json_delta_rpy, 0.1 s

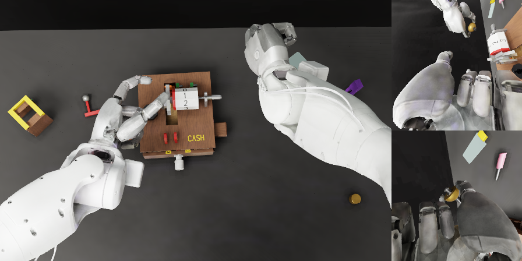R 651 -220 126, 58 -49 -65, -80 -50 -34, 44, tips -53 -66 197, -49 -120 197, -23 -75 100, -5 -78 94, 15 -85 83. L 535 41 195, 41 -90 -13, 66 40 -64, 64, tips -50 63 199, -50 138 199, -17 77 102, 2 78 96, 21 80 84. Camera 260 -6 1026, 23 -3 -97, -11 -99 0

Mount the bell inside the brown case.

{"right": {"position": {"x": 0.4, "y": -0.2, "z": 6.4}, "grip": 0.00}, "left": {"position": {"x": -1.1, "y": -0.6, "z": 2.3}, "rotation": {"roll": 0.1, "pitch": -1.3, "yaw": -0.7}, "grip": 0.61}}
